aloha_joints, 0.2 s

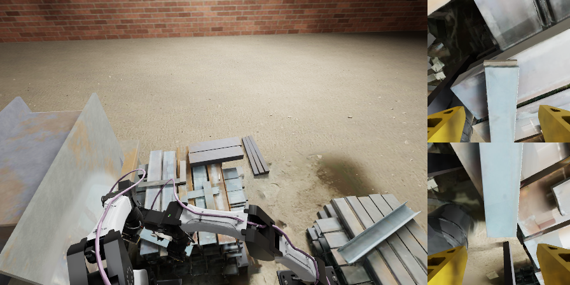R joints 73 137 124 -77 -1 3, 136 161 69, -1 -1 -100, 94 -35 -1, 62. L joints 14 80 48 -58 0 -54, 205 332 68, 0 0 -100, 93 -37 0, 64. Camera -110 63 858, 70 -4 -71, -7 -100 -1
[0.251, 1.390, 0.831, -1.014, 0.004, -0.945, 0.67, 1.267, 2.395, 2.161, -1.350, -0.009, 0.059, 0.66]

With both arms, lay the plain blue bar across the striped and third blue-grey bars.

[0.252, 1.392, 0.826, -1.006, 0.004, -0.944, 0.68, 1.267, 2.395, 2.161, -1.350, -0.007, 0.059, 0.66]
